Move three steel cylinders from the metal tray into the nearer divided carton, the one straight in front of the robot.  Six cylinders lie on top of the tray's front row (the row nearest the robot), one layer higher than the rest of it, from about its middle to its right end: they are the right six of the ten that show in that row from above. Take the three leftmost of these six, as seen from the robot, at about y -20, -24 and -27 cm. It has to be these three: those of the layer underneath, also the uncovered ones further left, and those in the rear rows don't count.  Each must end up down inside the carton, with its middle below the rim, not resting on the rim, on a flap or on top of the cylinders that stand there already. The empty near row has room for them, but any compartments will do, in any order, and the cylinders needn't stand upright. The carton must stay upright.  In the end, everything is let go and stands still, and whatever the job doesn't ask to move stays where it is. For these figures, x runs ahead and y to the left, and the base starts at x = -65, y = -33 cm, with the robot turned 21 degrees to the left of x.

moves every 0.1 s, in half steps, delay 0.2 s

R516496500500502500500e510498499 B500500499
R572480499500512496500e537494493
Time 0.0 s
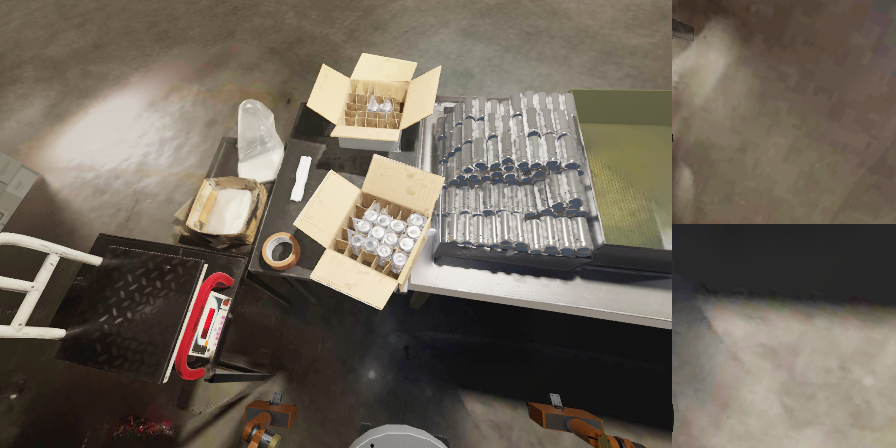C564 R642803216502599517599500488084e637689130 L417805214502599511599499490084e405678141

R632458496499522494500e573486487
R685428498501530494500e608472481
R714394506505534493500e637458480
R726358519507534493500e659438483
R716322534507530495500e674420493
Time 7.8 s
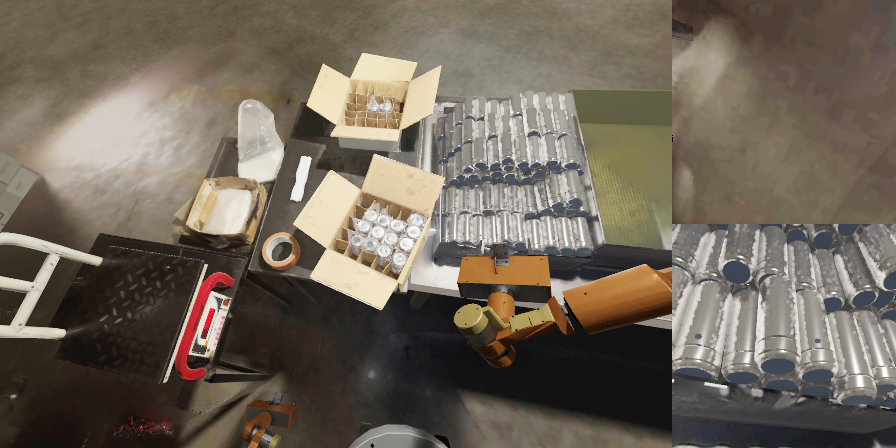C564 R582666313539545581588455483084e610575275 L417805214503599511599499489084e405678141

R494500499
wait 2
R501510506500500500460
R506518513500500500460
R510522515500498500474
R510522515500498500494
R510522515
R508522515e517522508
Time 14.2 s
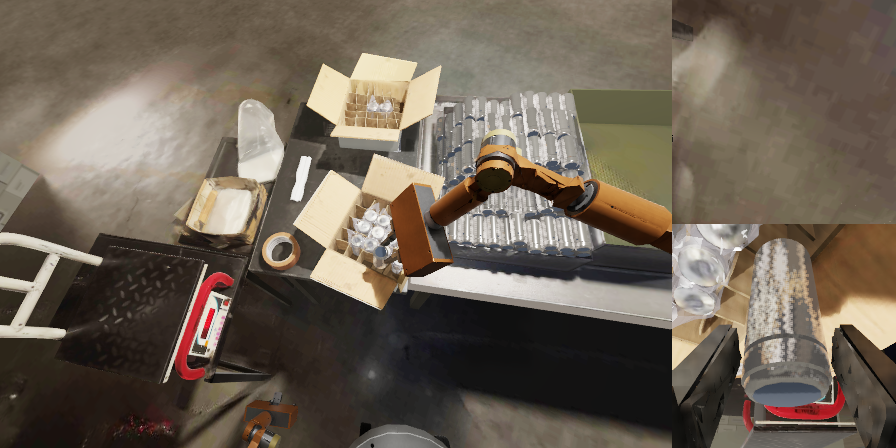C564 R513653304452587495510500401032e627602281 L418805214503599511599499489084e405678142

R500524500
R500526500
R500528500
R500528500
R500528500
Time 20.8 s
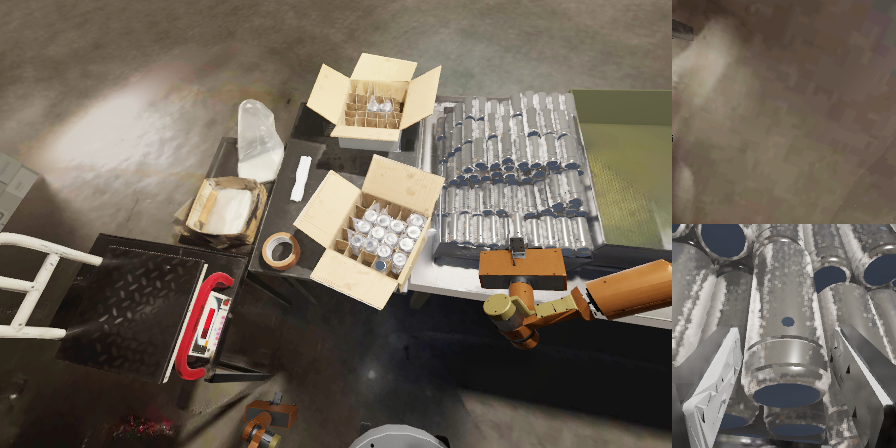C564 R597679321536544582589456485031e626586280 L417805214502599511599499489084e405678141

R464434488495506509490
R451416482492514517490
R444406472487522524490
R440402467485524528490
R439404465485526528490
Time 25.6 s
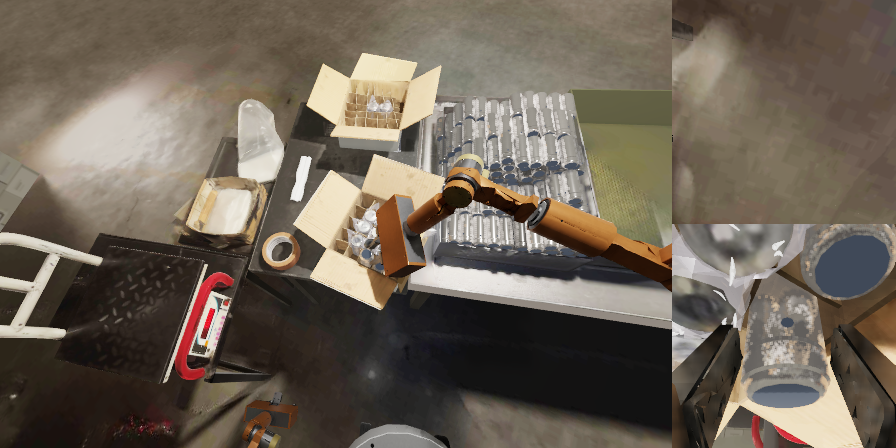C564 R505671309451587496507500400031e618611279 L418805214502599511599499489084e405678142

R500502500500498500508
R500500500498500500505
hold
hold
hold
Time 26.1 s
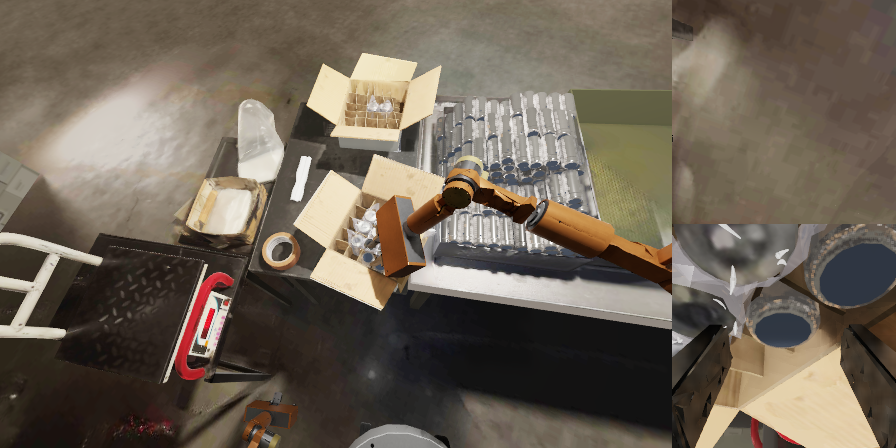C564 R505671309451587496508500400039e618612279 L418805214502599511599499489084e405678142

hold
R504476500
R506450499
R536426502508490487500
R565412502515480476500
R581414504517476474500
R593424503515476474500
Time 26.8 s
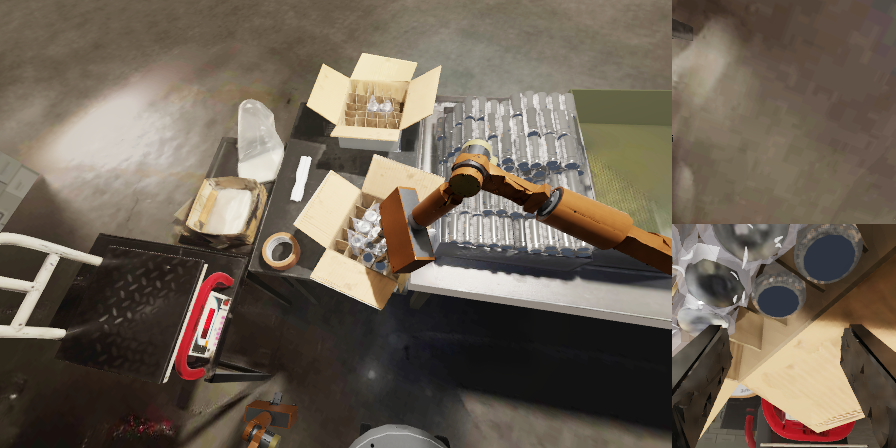C564 R510660309456590496513502401039e619604280 L418805214502599511599499489084e405678142

R557458503508488485500
R514488502
hold
hold
hold
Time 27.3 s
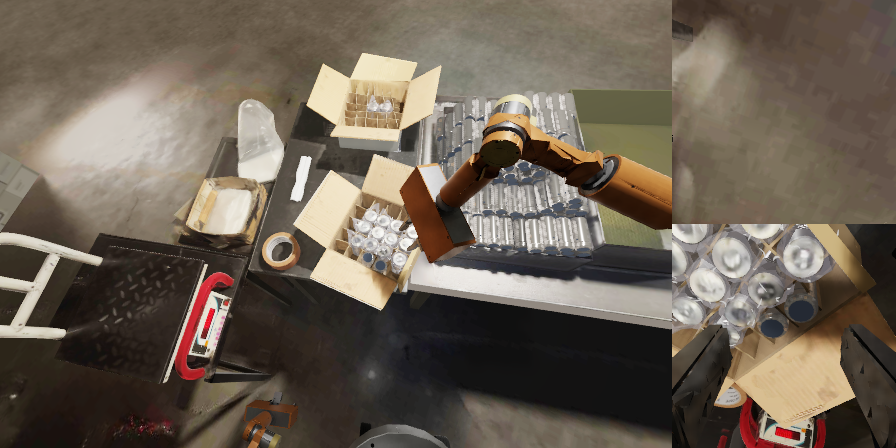C564 R524647309469595499526508404039e624591280 L418805214502599511599499489084e405678142

hold
R512512499503496494500e500498500
R539544493515484478500e502496500
R579582488529470458500e504494500
R620604491539456439500e506490499
R653606499543446426500e506488499
R676588506546438418500e510484499
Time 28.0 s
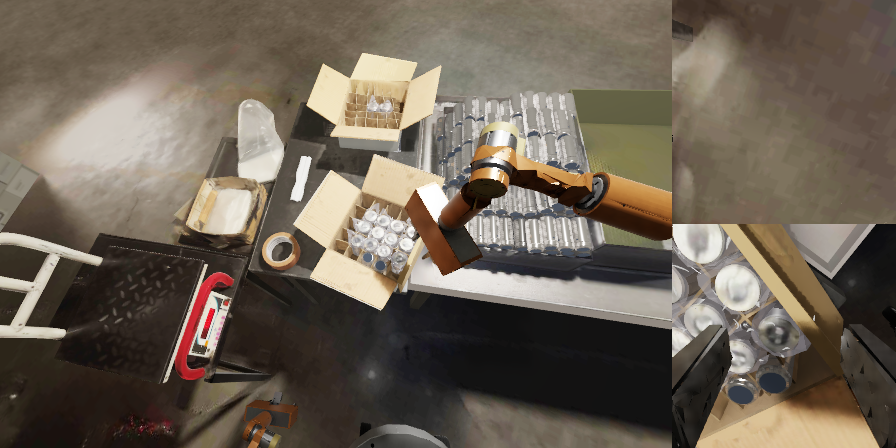C564 R536660308490599510543513411039e625590280 L418805214502599511599499489084e405678142

R685562515546434414500e512482499
R678534518542432414500e512480499
R659510517535434421500e510478499
R633492514528440430500e510478499
R604480507523450441500e508482499
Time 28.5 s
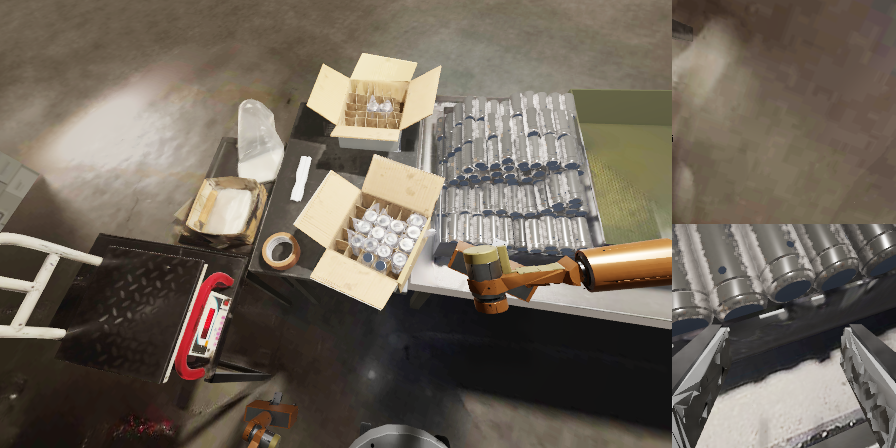C564 R582678310539572558589488455039e627586280 L418805214502599511599499489084e405678142

R571480501515462456500e504486500
R538488499507478475500e502490500
R514494500503492492500e500496500
hold
hold
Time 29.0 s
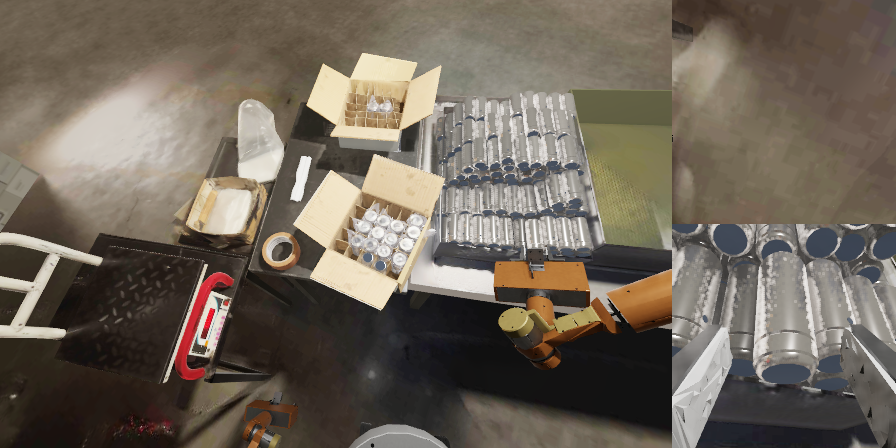C564 R602674311539546580588456482039e629582279 L418805214502599511599499489084e405678142

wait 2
R505508509
R508516517
R508520519500498500500
R506514513
R507512507
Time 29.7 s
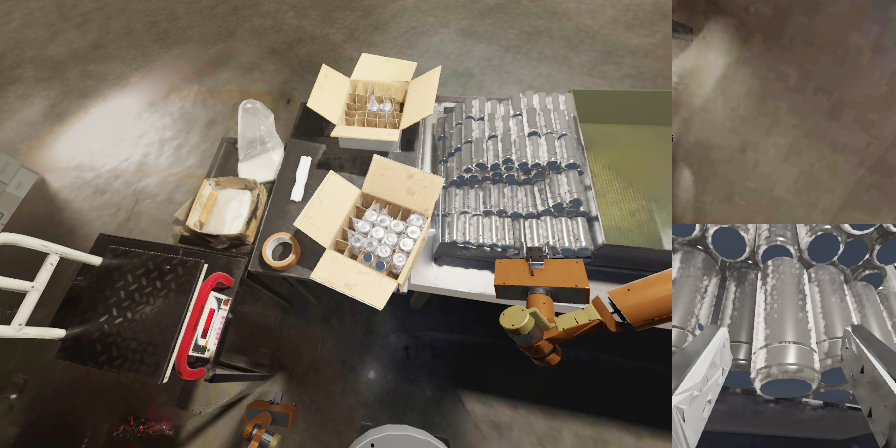C564 R603676314538545581588456483039e629583279 L418805214502599511599499489084e405678142

R508516503
R510516501
R508512499
R504510498
R502508498
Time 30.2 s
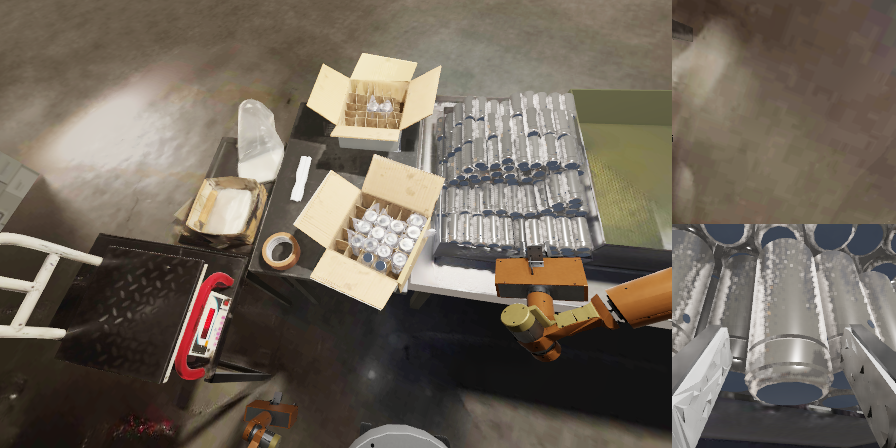C564 R605679315537545581588456484039e630585280 L418805214502599511599499489084e405678142

R502504498500500500462
R500500500500500500462
R500500500500500500469
R500500500500500500469
R500502500500500500469
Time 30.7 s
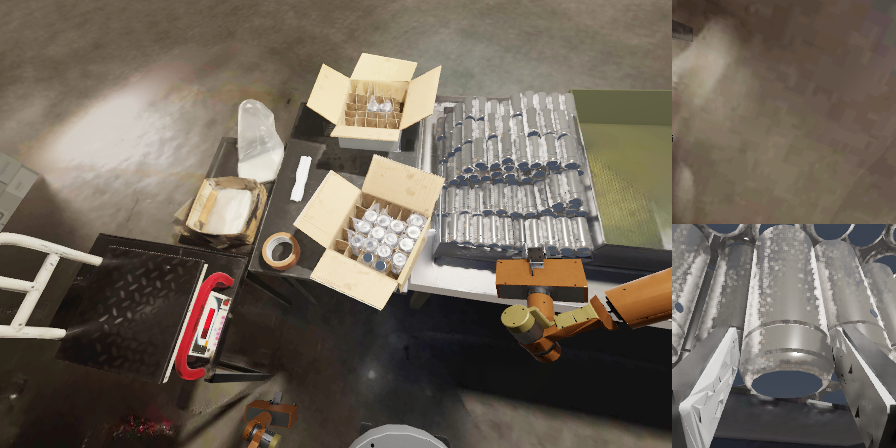C564 R606680315538545581588456483032e631586280 L418805214502599511599499489084e405678142

R494488499
R486474498
R472452499499502504490
R460434499497506508490
R440420501494516517490
R428414501489524526490
R418412502488526530490
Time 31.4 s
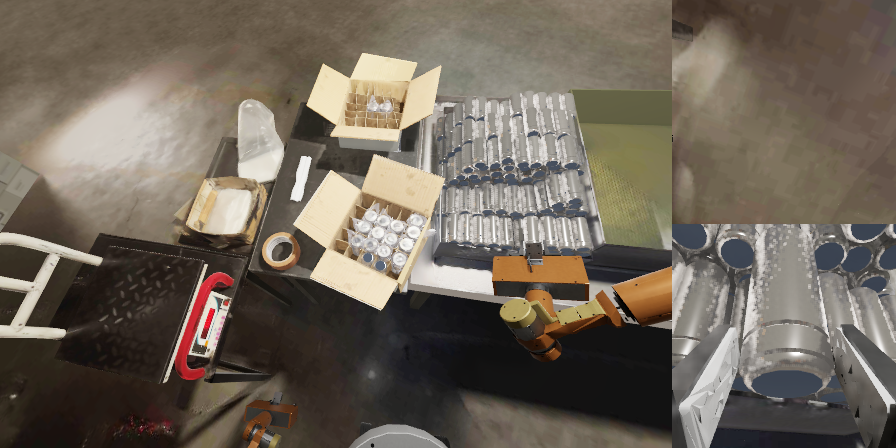C564 R599671314539550578589459482032e630579279 L418805214502599511599499489084e405678142

R418416504487526528490
R416418502487526528490
R416416502489524528490
R416416502489524528490
R414418503487526528490
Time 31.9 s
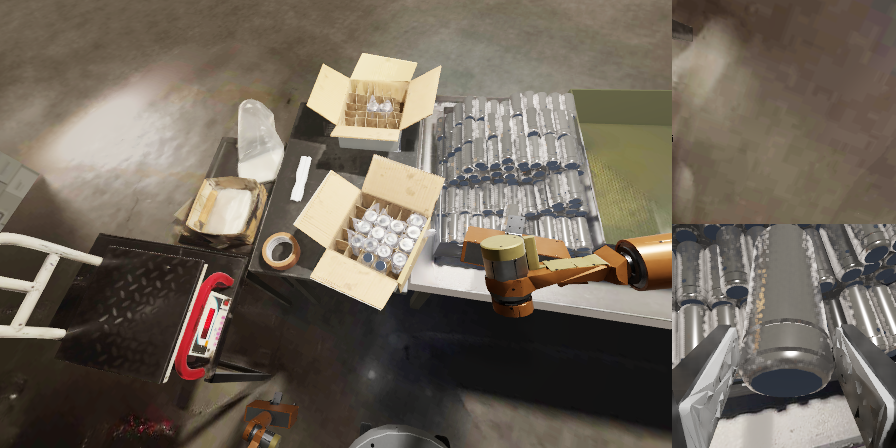C564 R578649314540568562591479464032e626569275 L418805214502599511599499489084e405678142

R450452502492514517490
R486486500
hold
hold
hold
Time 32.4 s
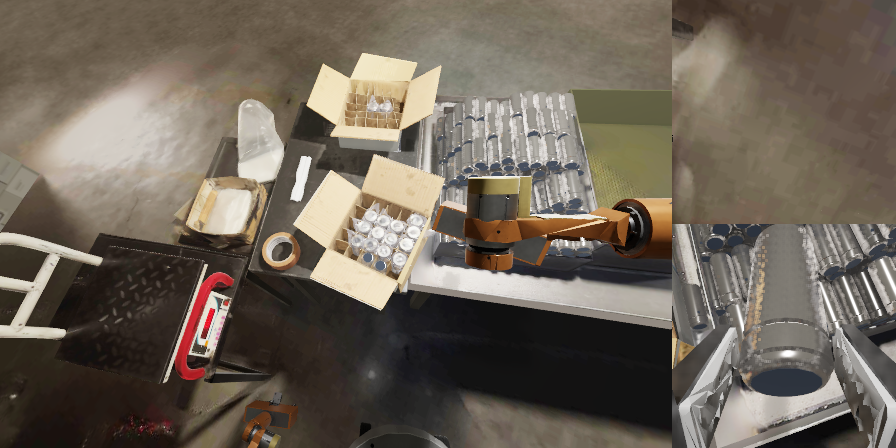C564 R563637314536577552588490454032e619565274 L417805213502599511599499489084e405678141

hold
R486504502499504506490e494504501
R448518500495512523490e482518504
R399534496487522544490e469536508
R352544492479534563490e455552508
R322544492473546576490e446564507
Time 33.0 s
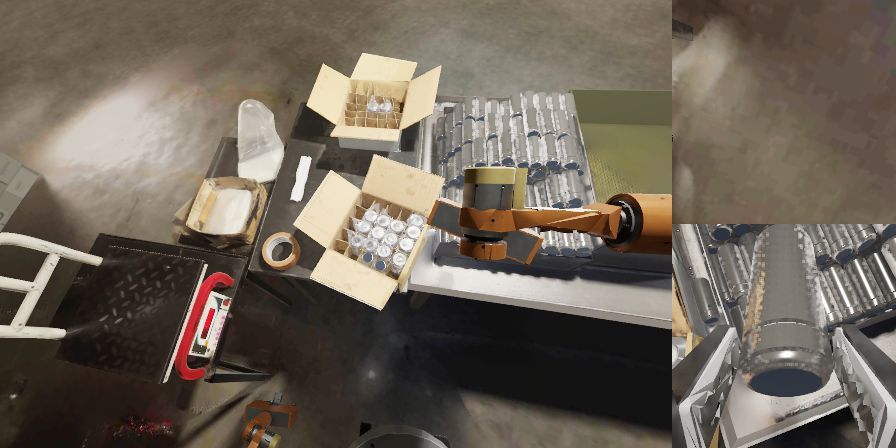C564 R557639315530583547585499447032e617568274 L418805214502599511599499489084e405678142

R308536494466554581490e440572503
R310528495457562580490e437576500
R323518504453566574490e439574493
R348514511452564564490e444568491
R381510517456558554490e454558490
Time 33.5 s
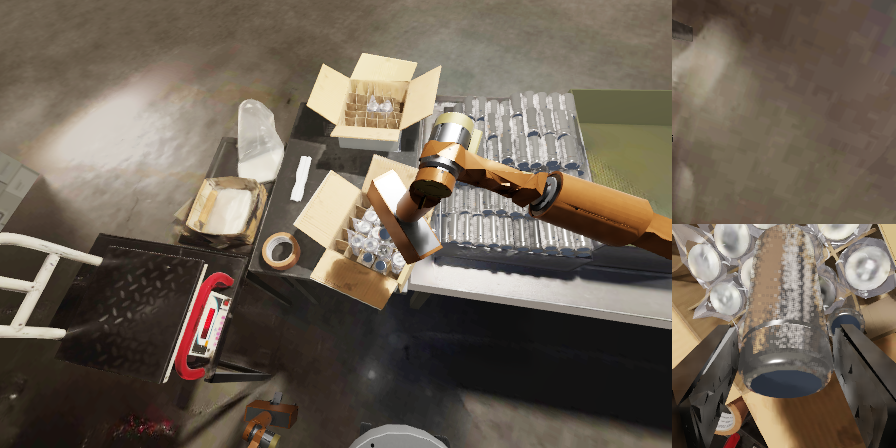C564 R510648314481597518538524411032e604584275 L418805214503599510599499489084e405678142

R415510517464544539490e467544490
R453508512477526523490e477526493
R480504502491510509490e492510497
R494500499
hold
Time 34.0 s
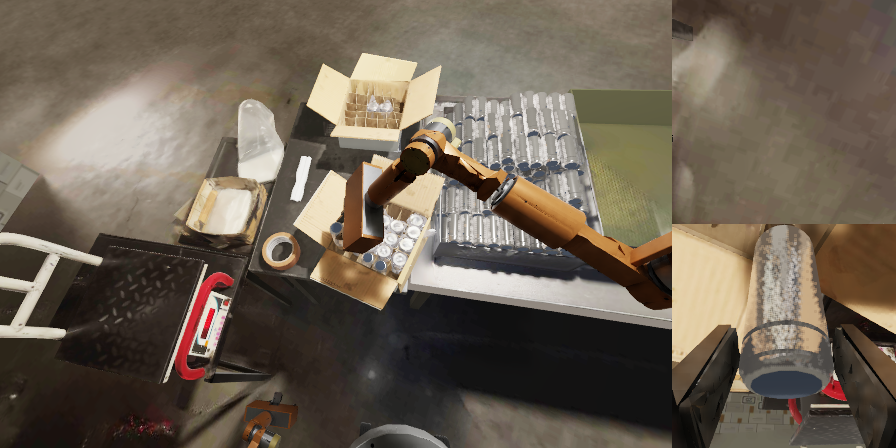C564 R487651318452587503494501400032e594596273 L418805214502599510599499489084e405678142

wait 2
R500510500
R502520502
R502524502
R500524500
R498524500
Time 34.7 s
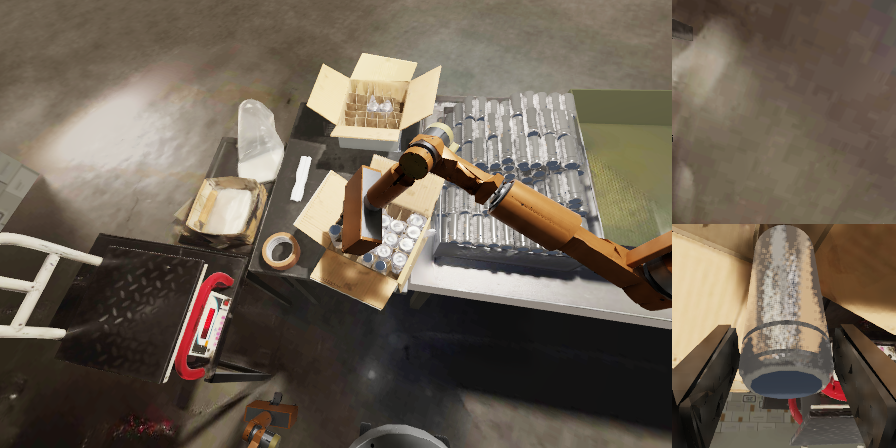C564 R487653318451587503494500400032e594598273 L418805214502599510599499489084e405678142

R500524500
R500526500
R500528500
R500528500
R500528500
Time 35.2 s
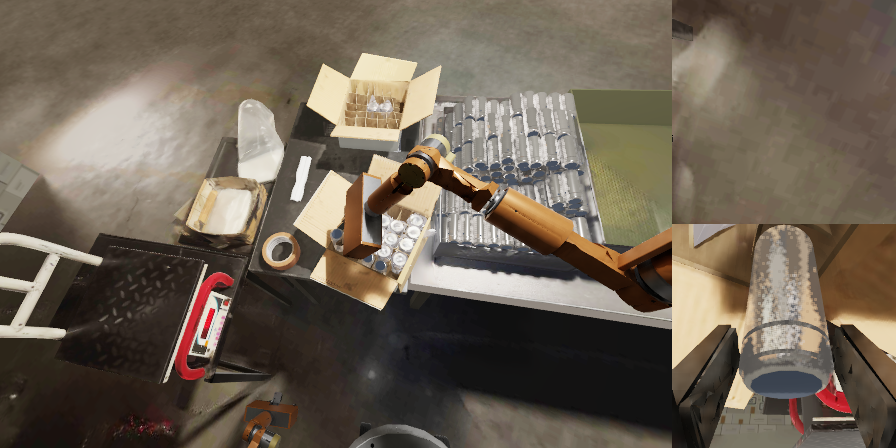C564 R487660318451587503494500400032e595601273 L418805214502599510599499489084e405678142

R500530500
R500530500
R500526498
R500524498
R500526500
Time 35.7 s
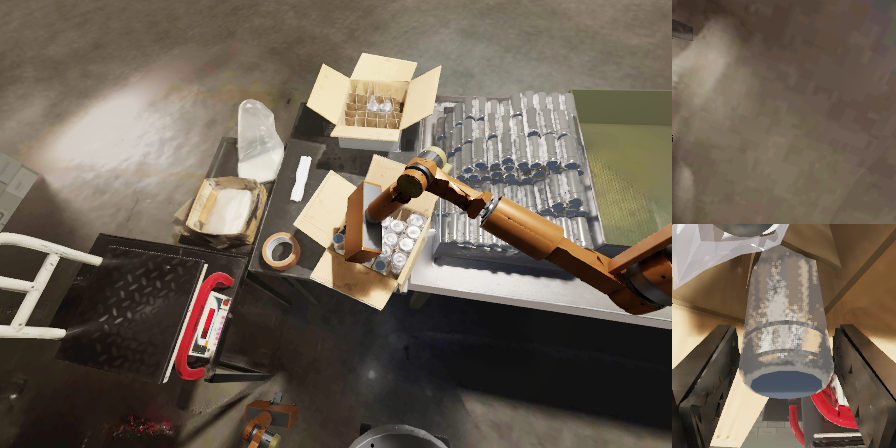C564 R487666318451587503494500400032e595605273 L418805214502599510599499489084e405678142

R498520500
R500514500
R500508500500500500514
R500502500500500500506
hold
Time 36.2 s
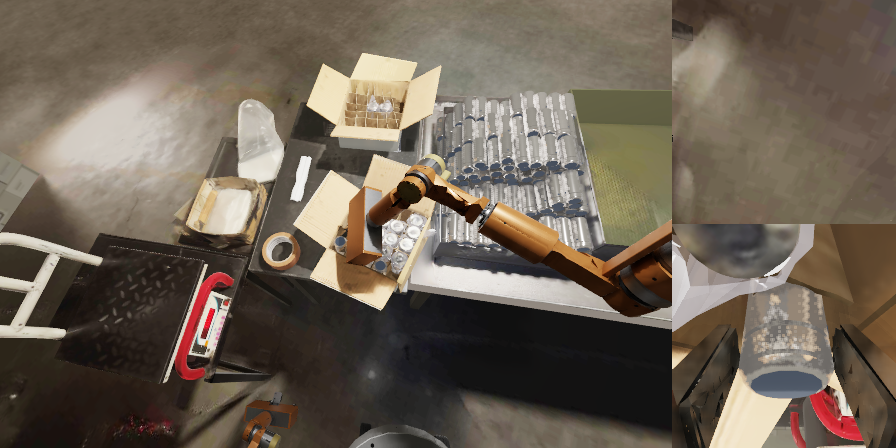C564 R487672318451587503493500400033e595608273 L418805214502599510599499489084e405678142

hold
hold
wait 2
R502476500
R506450499
R532424498498500484500
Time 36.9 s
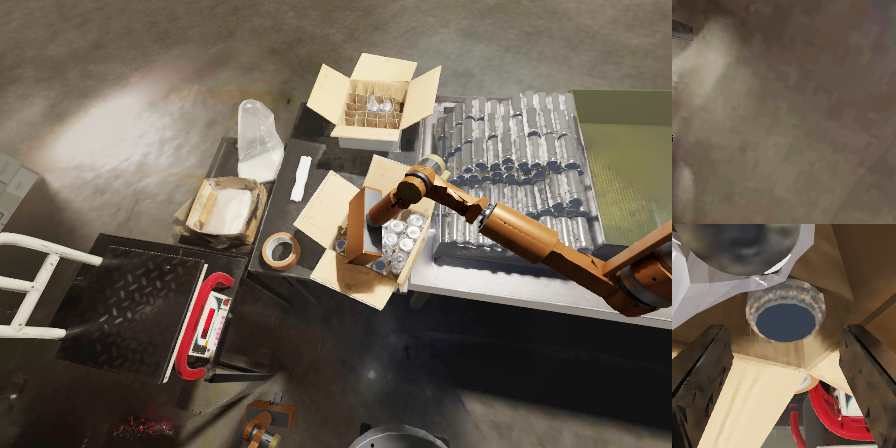C564 R487671318451587503493500400038e595607273 L418805214502599510599499489084e405678142

R558410499498500468500
R572408497500500464500
R584416494499500462500
R590422493499500462500
R592424497498500464500
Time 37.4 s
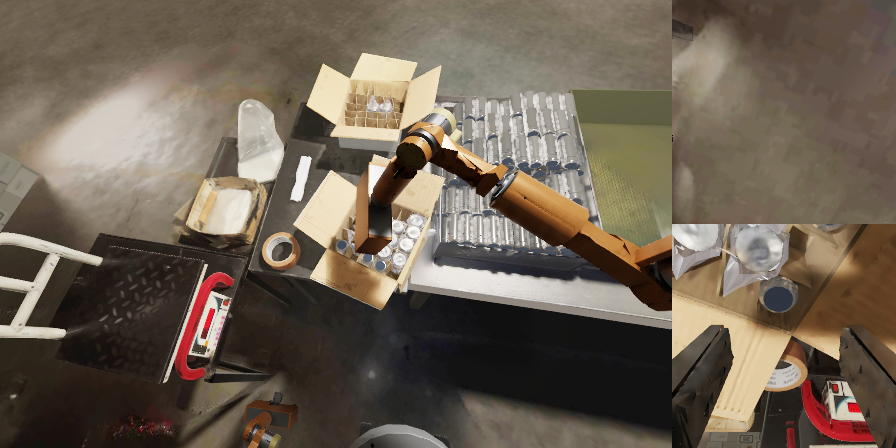C564 R499650317470595501494499400038e592590271 L418805214502599510599499489084e405678142

R552456498500500480500
R512486499
hold
hold
hold
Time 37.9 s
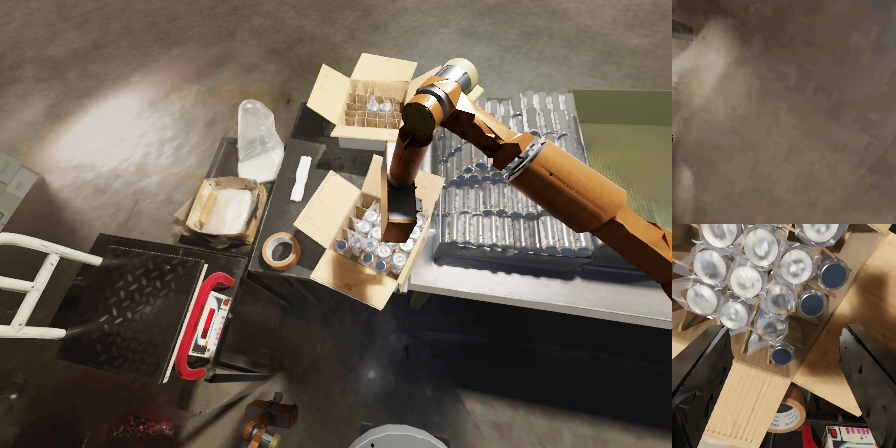C564 R514639316489599501493500400038e590578268 L418805214502599511599499489084e405678142

hold
hold
hold
hold
hold
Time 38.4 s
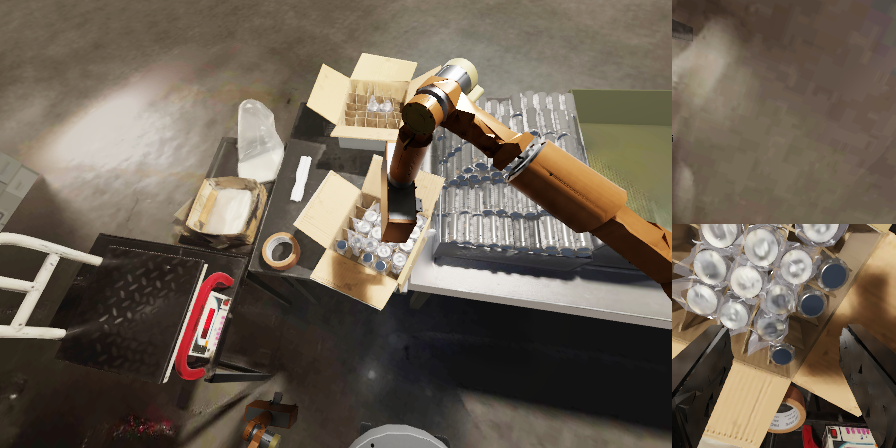C564 R514639316490599501493500400038e590578268 L418805214502599511599499489084e405678142

hold
hold
hold
hold
hold
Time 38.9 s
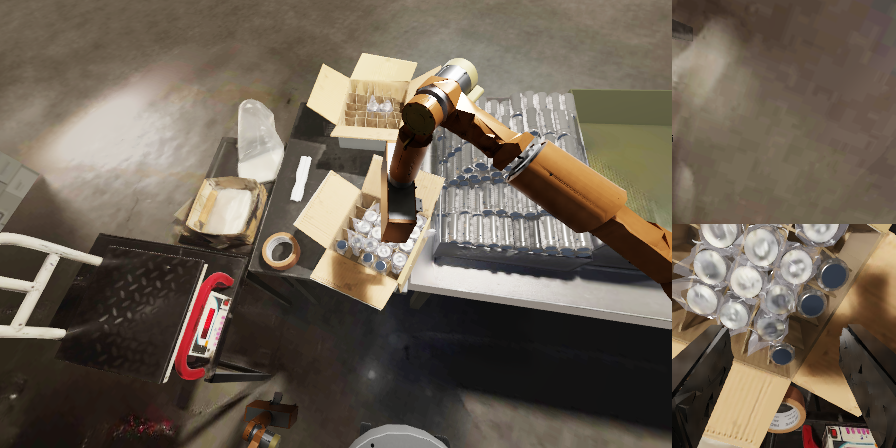C564 R514639316490599501493500400038e590578268 L418805214502599511599499489084e405678142

done
